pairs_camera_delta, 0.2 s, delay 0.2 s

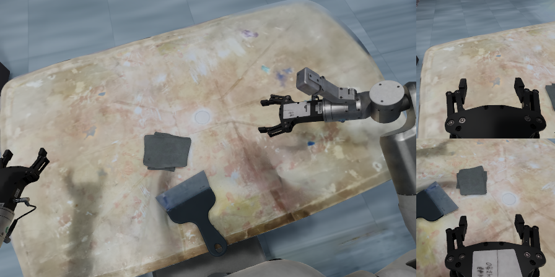R 145 -57 693, -87 6 48, 15 -90 40, 70. L -413 39 622, -6 -75 65, 100 -6 2, 70. Camera 820, 0 -41 -91

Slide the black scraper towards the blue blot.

R: position x=-21 y=+36 z=+4 rotation rx=+0.0 ry=-1.8 rz=-18.1
